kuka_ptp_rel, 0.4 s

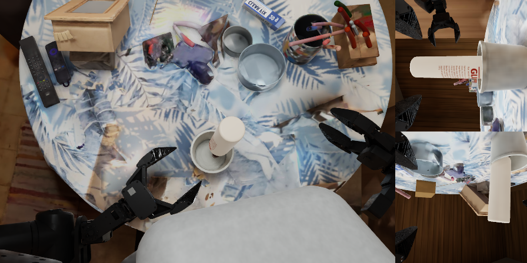R joints -40 -92 87 -112 41 -17 -40, 347 -235 219, 58 80 -18, 12 13 98, 92. L joints -6 72 -82 -120 -166 39 -30, 221 59 199, 65 -76 -6, 76 65 0, 91. Camera 169 40 896, 18 1 -98, 6 -100 0

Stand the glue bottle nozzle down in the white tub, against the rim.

END
